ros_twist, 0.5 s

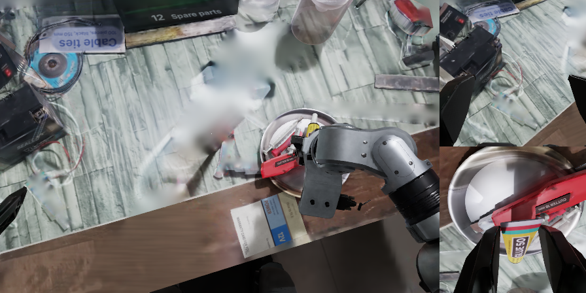R 291 -151 74, 12 -3 -99, 15 99 -1, 31. L 219 290 190, 75 -28 -59, -31 -95 5, 82. Camera 159 1 713, 22 -1 -98, 3 -100 1

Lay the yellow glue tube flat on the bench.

right_twist: {linear: {x: 0.000, y: -0.001, z: 0.023}, angular: {x: 0.01, y: -0.02, z: 0.01}}
right_gripper: {position: 0.023}
left_twist: {linear: {x: 0.000, y: 0.000, z: 0.000}, angular: {x: 0.00, y: 0.00, z: 0.00}}
left_gripper: {position: 0.082}
